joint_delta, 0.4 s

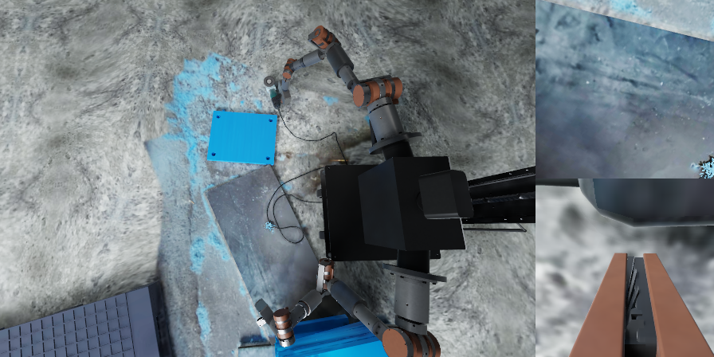R joints -88 18 40 -56 104 40 -34, 308 -793 76, 1 -1 -100, 23 -97 1, 0. L joints -115 -107 75 -120 23 121 -24, 467 440 360, 29 -1 -96, 58 -80 19, 72. Camera 444 62 1497, -1 -21 -98, -100 3 0

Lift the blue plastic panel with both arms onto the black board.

R500498505479502479482500 L500500500500500500500499
